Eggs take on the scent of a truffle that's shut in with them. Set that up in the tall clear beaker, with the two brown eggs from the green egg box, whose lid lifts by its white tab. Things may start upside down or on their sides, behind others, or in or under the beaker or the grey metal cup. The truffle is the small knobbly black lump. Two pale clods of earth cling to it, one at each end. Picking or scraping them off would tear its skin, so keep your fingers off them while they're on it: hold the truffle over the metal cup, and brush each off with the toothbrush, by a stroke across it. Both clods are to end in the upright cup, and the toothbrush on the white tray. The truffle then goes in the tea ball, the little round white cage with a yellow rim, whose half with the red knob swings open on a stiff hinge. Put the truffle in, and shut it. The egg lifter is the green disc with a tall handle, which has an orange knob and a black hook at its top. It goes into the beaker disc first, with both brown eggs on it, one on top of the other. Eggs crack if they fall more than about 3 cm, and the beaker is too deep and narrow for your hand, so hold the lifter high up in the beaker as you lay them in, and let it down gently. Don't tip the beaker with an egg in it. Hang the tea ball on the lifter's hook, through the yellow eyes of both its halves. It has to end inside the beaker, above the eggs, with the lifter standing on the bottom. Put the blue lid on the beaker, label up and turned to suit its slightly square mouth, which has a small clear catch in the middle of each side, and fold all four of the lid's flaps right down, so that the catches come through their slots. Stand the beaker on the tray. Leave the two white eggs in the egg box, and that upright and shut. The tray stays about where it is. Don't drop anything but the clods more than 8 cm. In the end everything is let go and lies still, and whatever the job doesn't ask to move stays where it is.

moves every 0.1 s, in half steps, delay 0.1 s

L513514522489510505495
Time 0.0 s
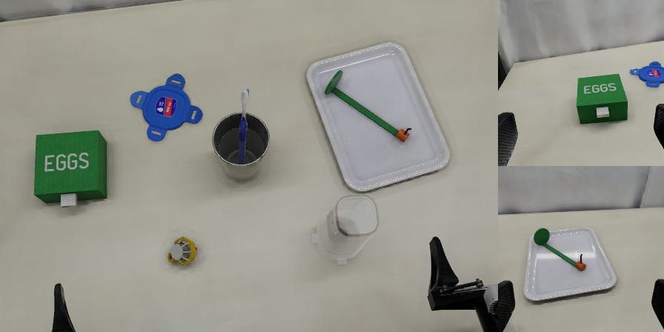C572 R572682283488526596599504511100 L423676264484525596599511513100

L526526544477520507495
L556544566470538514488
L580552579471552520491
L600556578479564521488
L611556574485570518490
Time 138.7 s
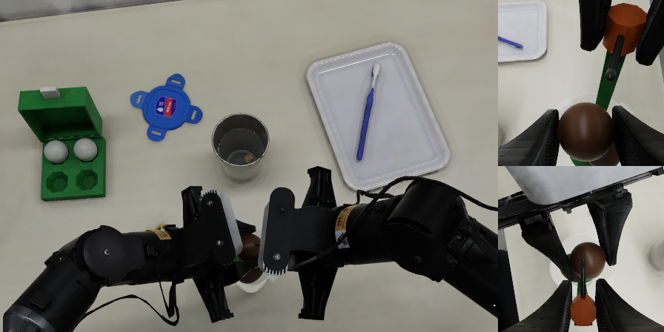C572 R504664276447585505511500599017 L499677278571568519525500403038

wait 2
L502512500
L502526502
L500534502
L498536502
L498534500
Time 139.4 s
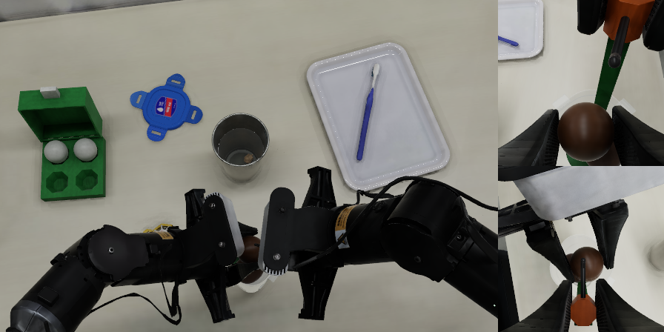C572 R504664276447585505511500599017 L499681278572568517524499403038

L498532502
L498522502
L498512502
L496508497
L496508497
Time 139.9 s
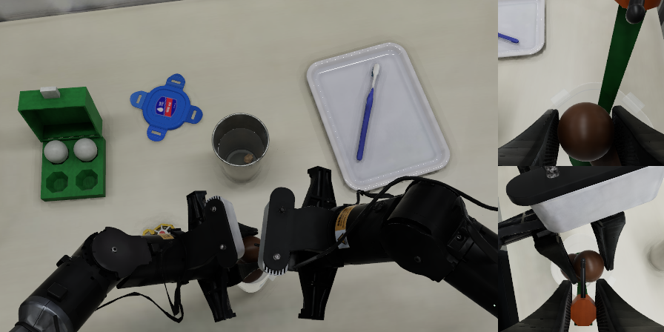C572 R504664276447585505511500599017 L500685279572567519524501403038

L496508497498500500514
L496508497498500500510
L494508497498500502505
L496508497
L496508497
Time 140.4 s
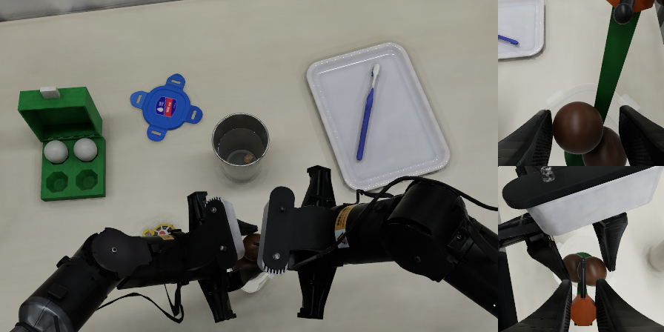C572 R504663276447584506511500599017 L500685278572566519524501403048

L496508497
L496506499
L496506499
L496486497
L496468499
L488446496
L482428498
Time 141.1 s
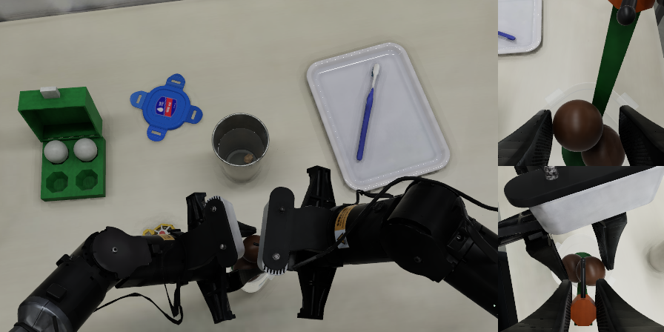C572 R504663276447584506511500599017 L499684278571569517524499403048

L476414499507500495500
L474410497509502493500
R497498504 L474430500499490496500
R498498502 L477454505490478499500
R498498502 L472474512478460501500
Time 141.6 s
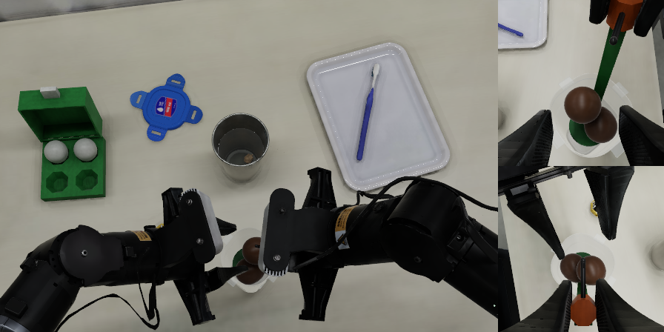C572 R504664276447585505510501599017 L492676277569570517529495404048

L467482520471446502500
L462486525467438502505
L462488529468434500505
L465492536470430498505
L467492538472430498500
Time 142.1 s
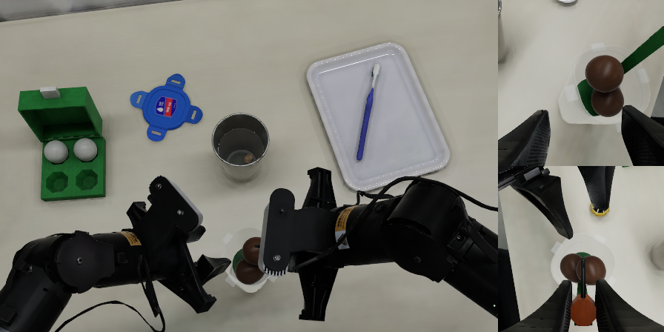C572 R504664276447585505510501599017 L484679278557580520563474427052

L469496538472428496500
L469502538472428496500
L471510538470428496505
L473512537473428494505
L475514537473428494505
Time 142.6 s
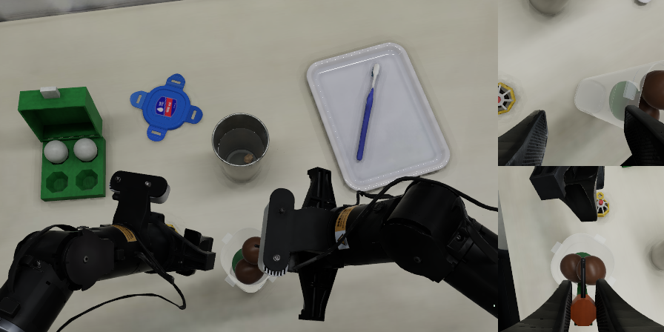C572 R504664276447585505511501599017 L476685282543587523589462476057

L477516537475428495500
L477522535475428495500
L479522536475428495500
L479524534475428495500
L481526534475428495500
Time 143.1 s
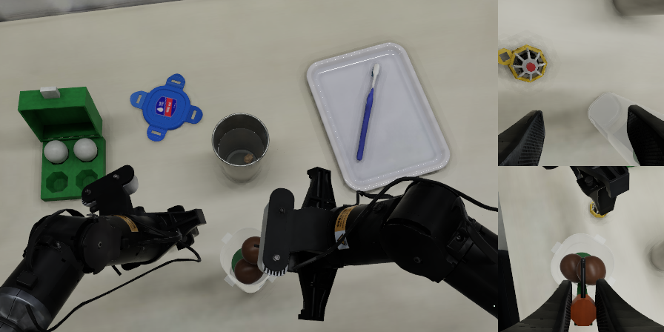C572 R504664276447585505511501599017 L470694286531593519587464533060

L482528532476428497500
L484530530476428497500
L484530528476428499500
L484530526474428498500
L493514523486454498500
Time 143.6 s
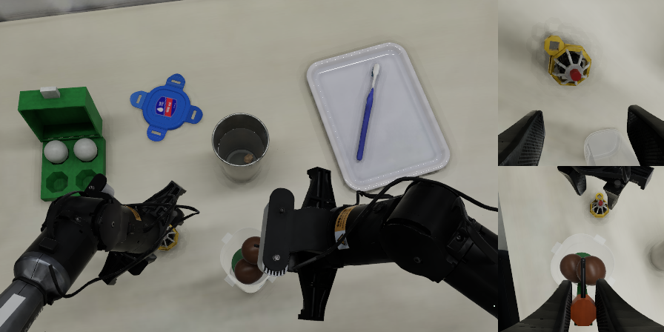C572 R504664276447585505511500599017 L465705288522597509557480579060

L499496520496478497500
L506484519505496497500
L507480519506500497500
L510480517506502497500
L510482515506502497500
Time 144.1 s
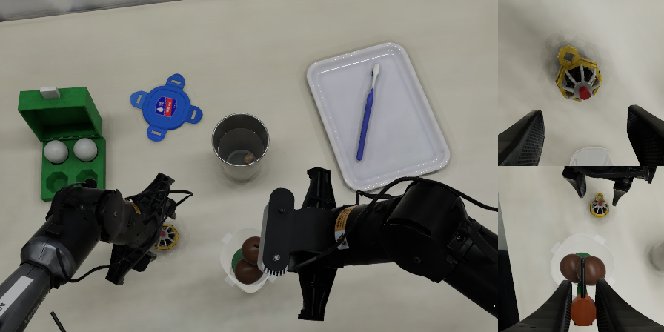C572 R504664276447585505511500599017 L463708289520598507543485589060

L509484511506502499500
L505490505
L504492503
L502492502
L502494500
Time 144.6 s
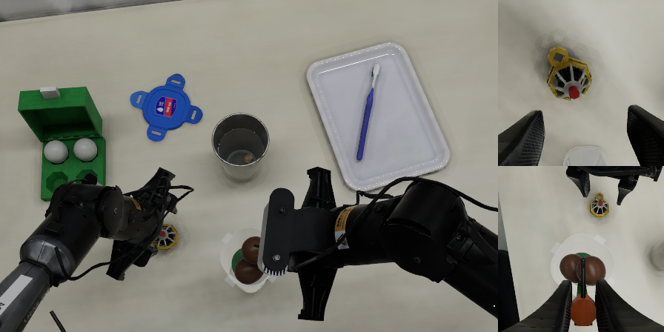C572 R504664276447585505511500599017 L464706291521597509543482588060

L502496500
hold
hold
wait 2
L492518499486478500500
L484536500473454502500
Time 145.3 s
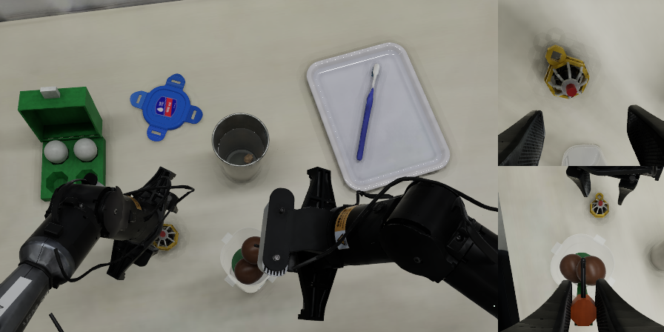C572 R504664276447585505511500599017 L464706291521597509543482589060

L480544499469446504500
L478544497469448504500
L484530498479468503500
L490518499488482500500
L494510497494492501500
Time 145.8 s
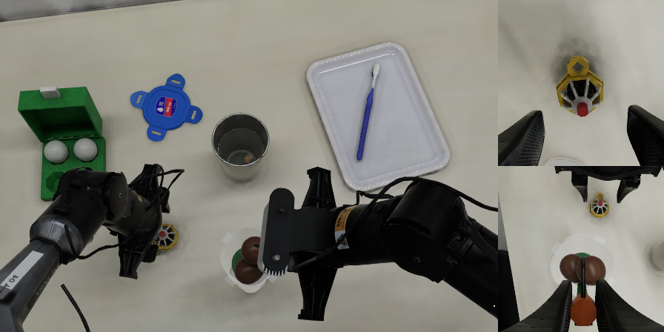C572 R504664276447585505511500599017 L462711291518598500516497599060

L494508497
L494508497
L496508499
L496508499
L496504499
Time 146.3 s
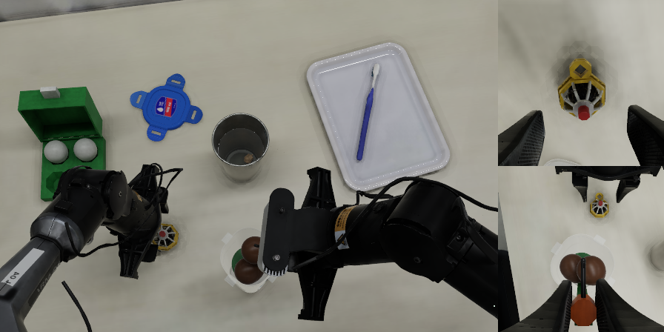C572 R504664276447585505511500599017 L461712291518598498514499599060

hold
hold
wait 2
R496512501500500498500 L504518499
R494522501501500496500 L506534499
R492532503501500494500 L508546499502498500500
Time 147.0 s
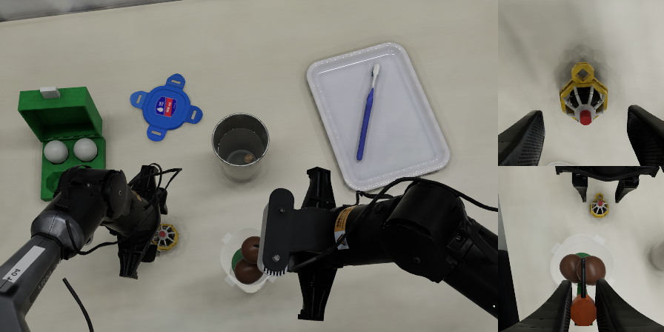C572 R504664276447585506510500599017 L461714290517598496514501599060

R492540503499500492500 L510552499
R494530501499500494500 L512550498
R496520499 L515546496
R498510500 L513530496
R498508500 L511516495
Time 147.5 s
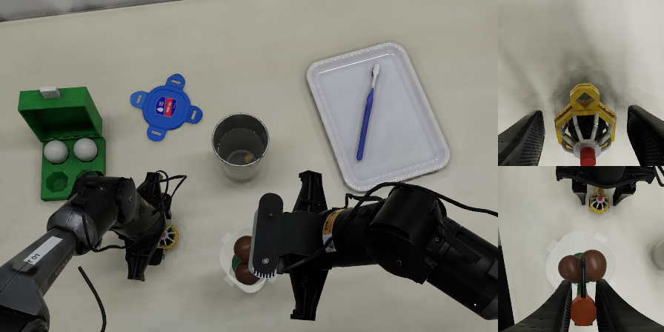C572 R503668276450586506510499599017 L461723291517599497512501599060

R500508500 L506506497
R500508500 L507504495
R500506500 L505504495500500498495
L505500497500500498495
L502500498500500498490
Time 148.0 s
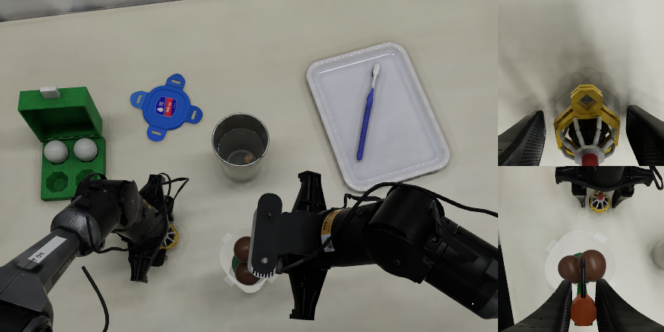C572 R503669276450586506510499599017 L462724290517598498512500599056

L502498498500500500490
L500498500500500500490
L500498500500500500490
L500498500500500500490
L500498500500500500490
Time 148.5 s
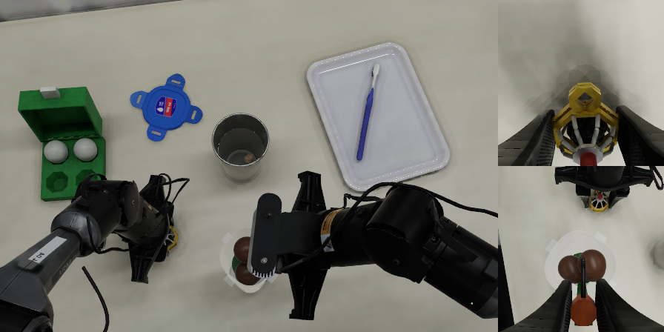C572 R503669276450587506510499599017 L463724290518598498512500599043

L500472500500500500495
L500444500502500500495
L506424497510522497495
L513416494521544495505
L517424492527564494500
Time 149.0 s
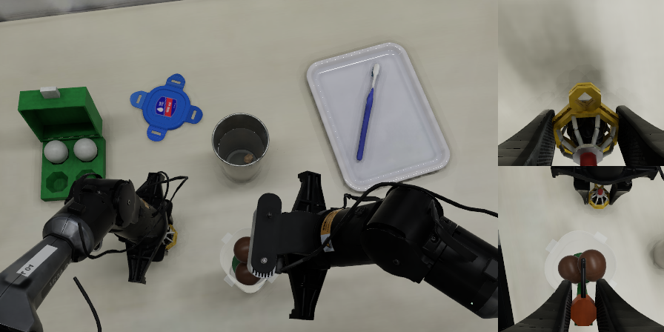C572 R503669276450587506510499599017 L463717290519598500516497599043

L520434487531574494500
L519444482531576496500
L521446483533576494500
L522446487535574495500
L522446489535574495500
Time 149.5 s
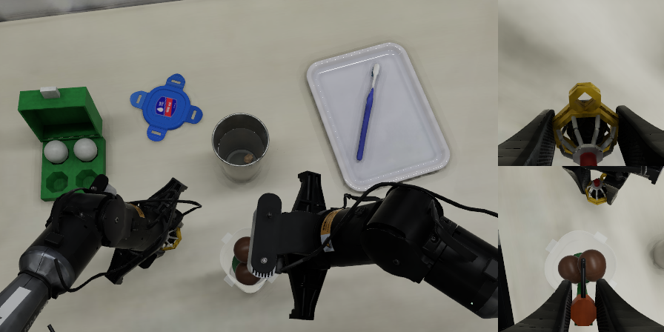C572 R503669276450587506510499599017 L467704288525596510561477576043

L524446489537574495500
L523446491537574495500
L523446491539572495500
L523448491539572495500
L523450491541572495500
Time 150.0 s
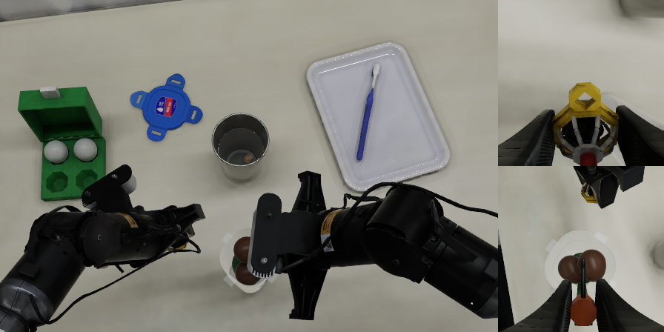C572 R503669276450587506510499599017 L471694286535592518588461528043

L523450491541572495500
L523450491541570495500
L523450491541570495500
L524452489543570496500
L526450489545570496500
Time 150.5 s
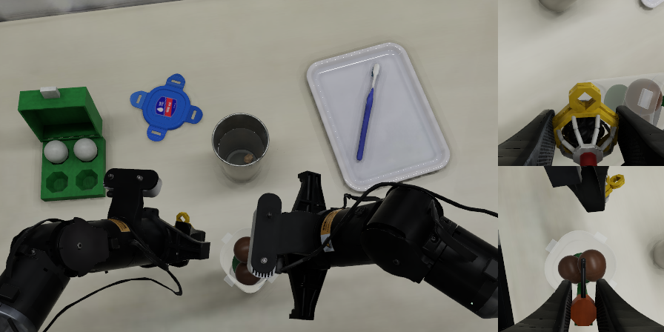C572 R503669276450587506510499599017 L477685283549585521585459466043

L528450488545568494500
L530450486545568492500
L530448484547568492500
L531448482548568490500
L522458489533546492500
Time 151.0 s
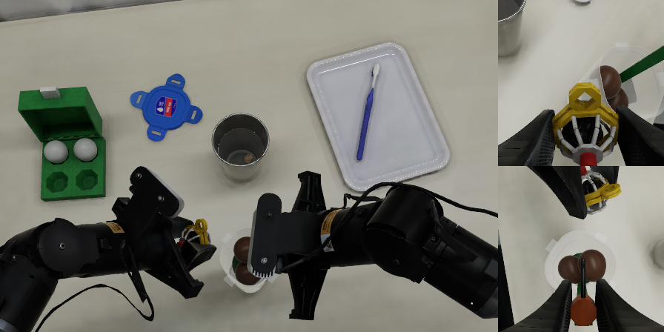C572 R503669276450587506510499599017 L482679280561577519556475421043

L513470496519524494500
L506476503509508495500
L503480505507502495500
L503480505505502497500
L503480505
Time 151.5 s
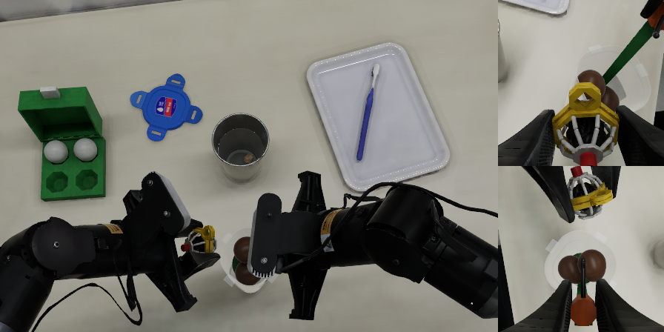C572 R503669276450587506510499599017 L483677279564575518547480414043

L504484503
L502490502
L500496500
hold
hold
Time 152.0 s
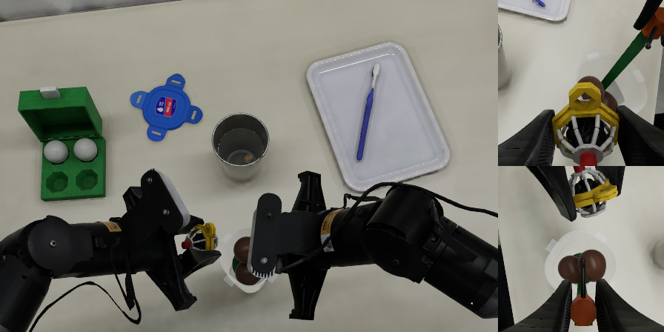C572 R503669276450587506510499599017 L483675280565574519546481413043

hold
L511488493515520496500
R500500498 L520476485531540494500
L527470479542554492500
L529472478542554492500
L534492486529538494500
L539512495517522496500
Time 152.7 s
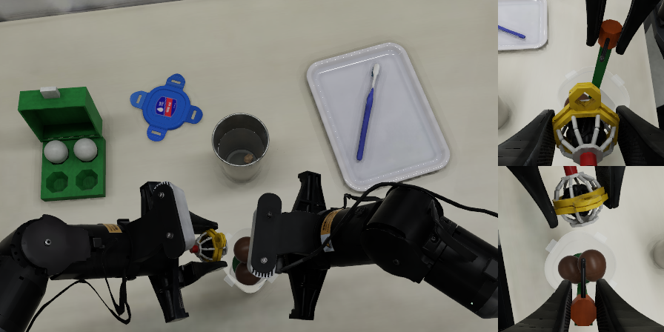C572 R503669276450587506510499599017 L487671277573567514521498402043

L530518500506510497500
L516518504
L505516505
L502518500
L502518498
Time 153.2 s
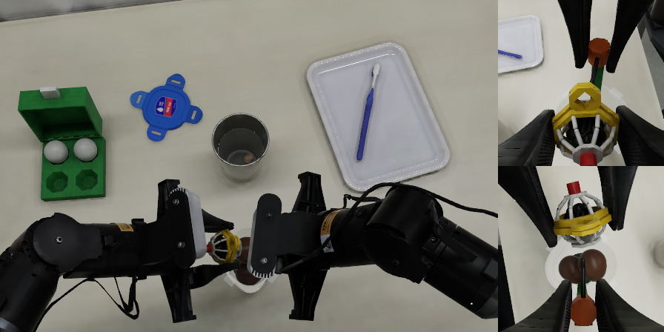C572 R503669276450587505510500599017 L491670277575564513515504401043

L500518498
L500514498
L500510500
L500504500
hold
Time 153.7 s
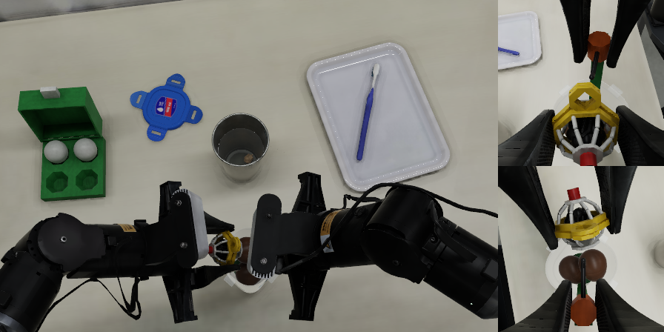C572 R503669276450587505510500599017 L491672277575565513515503401043

hold
hold
L506502499
L512502498
L510504497
L512504498
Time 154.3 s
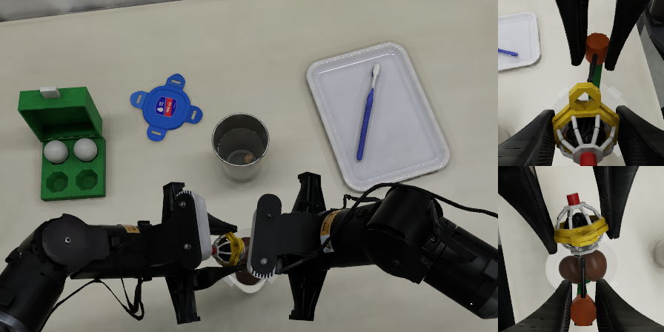C572 R503669276450587505510500599017 L493673276575565512514503401043

L512504500
L512504500
L506502501
hold
hold
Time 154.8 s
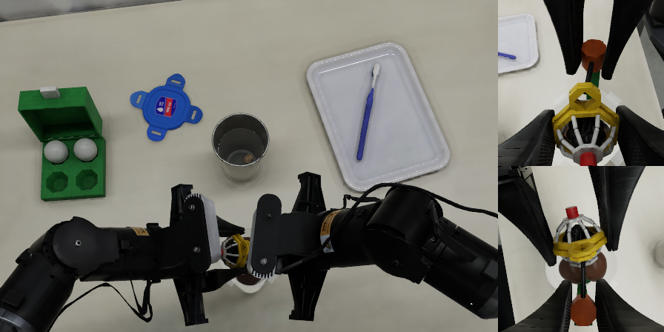C572 R503669276450587505510500599017 L495673276575565513513504401043

hold
hold
L500500502500498502500
L502504502
L506504501
L506506501
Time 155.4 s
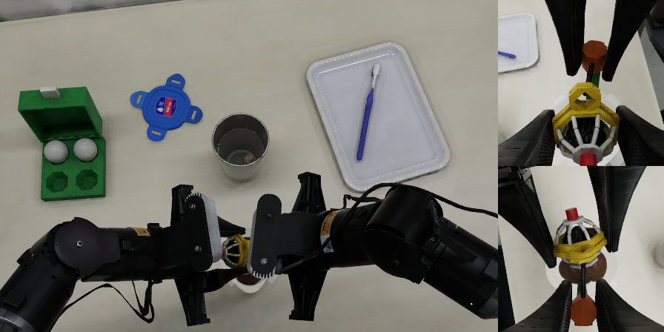C572 R503669276450587505510500599017 L495673276575565513514502401043

L508506501
L508508501
L508506499
L508506499
L508506499
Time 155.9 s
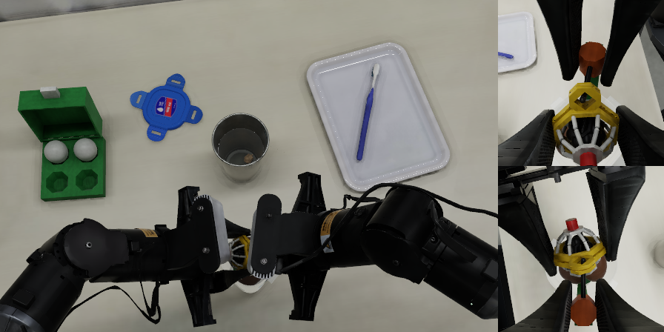C572 R503669276450587505510500599017 L497675276574566512514503401043

L510504499
L510504499
L506502501
L504500501
L504498499
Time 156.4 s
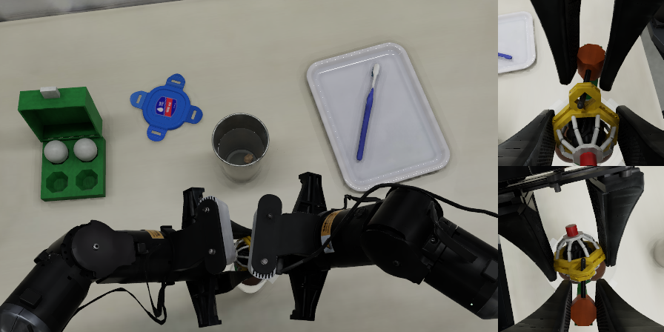C572 R503669276451587506510499599017 L498676276574566513514503401043

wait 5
L500500500
R496498501
hold
hold
L502500500501500494500
L504502501502500488500
L504502503502500484500
L504502503502500484500
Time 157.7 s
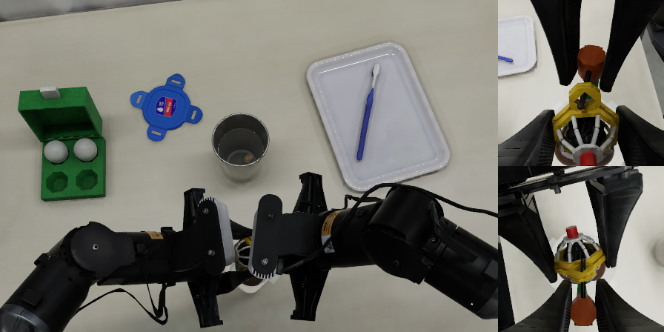C572 R503670276451587506510499599017 L499676276576563513515503401043

L504502503502500482500
L504502503502502482500
L502502500500502488500
L500500500499502494500
L500500498496500497516
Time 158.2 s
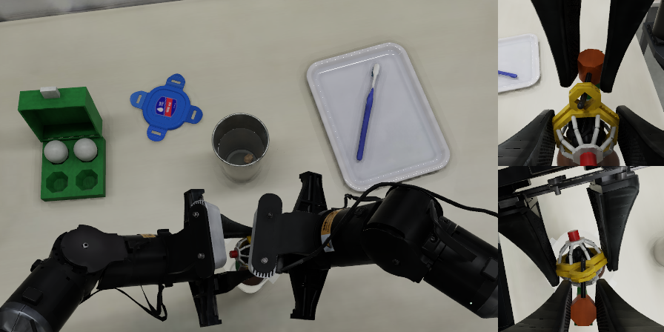C572 R503670276451587506510499599017 L500676276582555515514505401043

L498500498496500497516
L498502498496500497510
R506504501 L499502496
R506504503 L499504496
R506504503 L497504495
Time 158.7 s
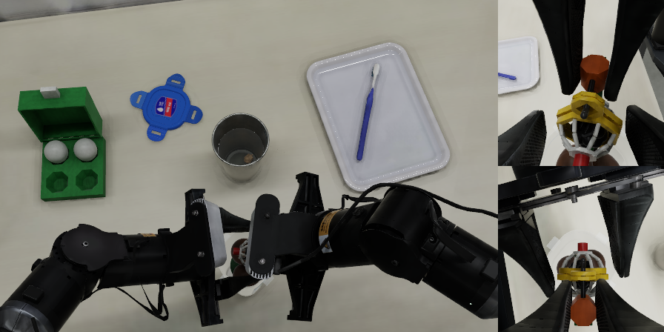C572 R502669276450586505510500599017 L500676276583554514515503401058

R506504501 L496504497
R506504501
R506504501 L478488497
R504504501 L458474494
R504504499 L443462488
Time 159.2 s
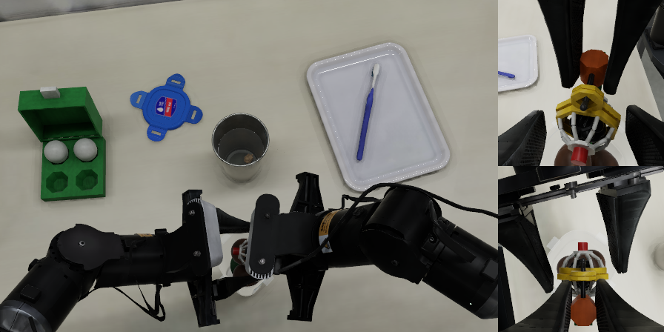C572 R502669276450586505510500599017 L498675276583554514515502401058

R504502499 L438458483
R504504501 L442468508497490508500
R504502501 L447478535492480511500
L436484572486462514500
L425486595481450518500
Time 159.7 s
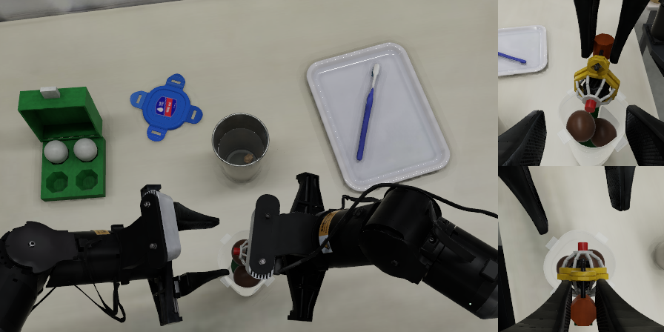C572 R502669276450586505510500599017 L485670280580558519525498403058

L415494609479442519495
L409504617479438521495
L407510621481436520490
L405510622483436518490
L403512622485436518490
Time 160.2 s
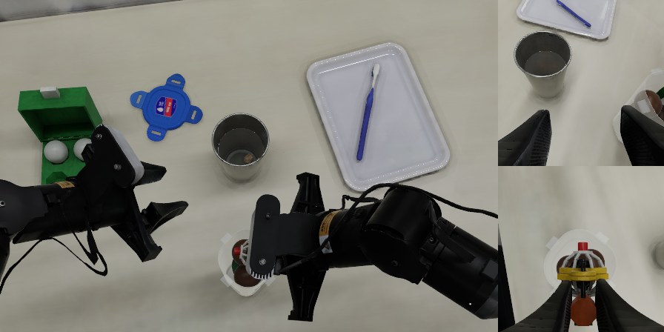C572 R502669276450587505510500599017 L471670298563570534557487419048

L401512622490438517490
L399514620492440517490
L399514620494440515490
L399514618498440516490
L397514617500440514490
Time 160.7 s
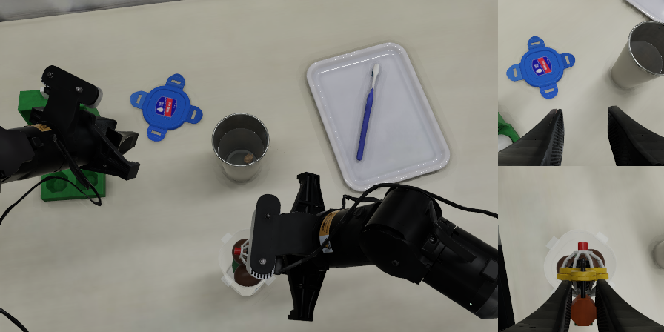C572 R502669276450587505510500599017 L450676322537581546588487454028

L396514615504442515490
L396512615506444515490
L394512611508444515490
L392512609510446515492
L403506592512452514494
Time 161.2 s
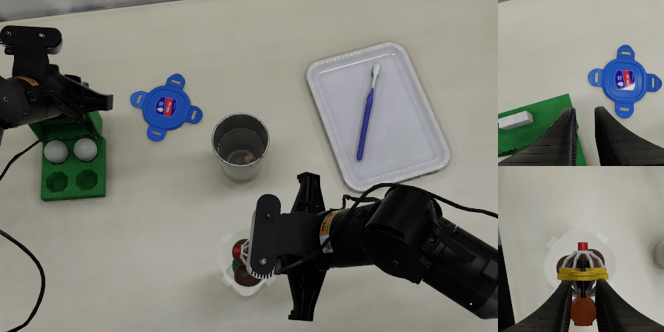C572 R502669276450587505510500599017 L431684342510585551599494490010

L415502579513460512495
L446490553513476510495
L471480534513488506500
L489474523511496506500
L493472521512498504500
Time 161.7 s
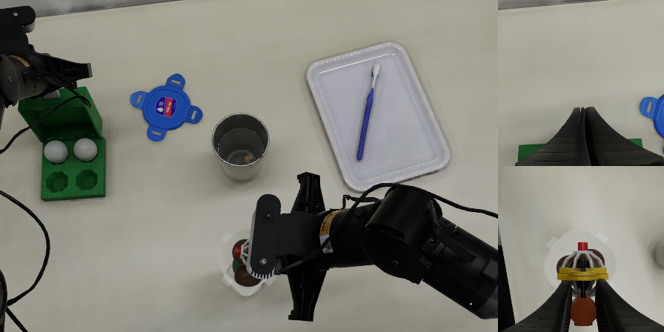C572 R502669276450587505510500599017 L421688349497585552600498508000

L495472522512500504500
L496476518512500504505
L496480516510500503500
L496486512508500503500
L499490506
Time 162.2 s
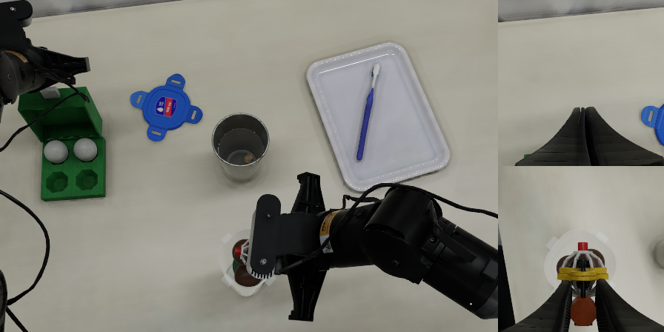C572 R502669276450587505510500599017 L420686351496583555600499508000

L500494502
L502496500
hold
hold
R496508499498502498500 L499516506
R492516499499502496500 L498536514
